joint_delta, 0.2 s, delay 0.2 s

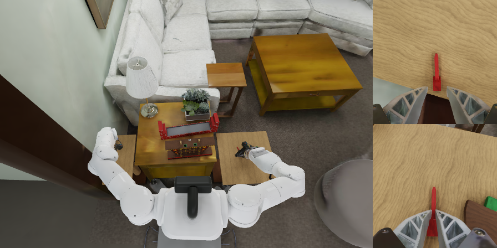R joints -35 -27 -14 -73 81 10 4, 441 -379 16, 47 15 -87, 30 -95 -1, 12. L joints 11 -42 51 -42 -39 13 -50, 390 562 56, -11 24 -97, -90 -43 0, 26. Camera -98 8 1389, 50 1 -87, 0 -100 -1

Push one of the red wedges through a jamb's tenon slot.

R508514501479499508495488 L500500500500500500500499
